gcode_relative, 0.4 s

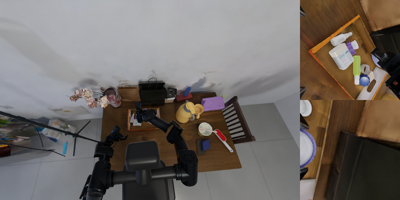R 510 -10 111, 52 -21 -83, 6 -96 28, 66. L 320 198 146, 51 -46 -72, -67 -74 0, 107. Camera 79 -47 1308, 42 -2 -91, -9 -100 -2

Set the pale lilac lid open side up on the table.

T1 G91 G1 X-0.3 Y0.3 Z1.5 A0.0 B-0.2 C0.3 S58.4
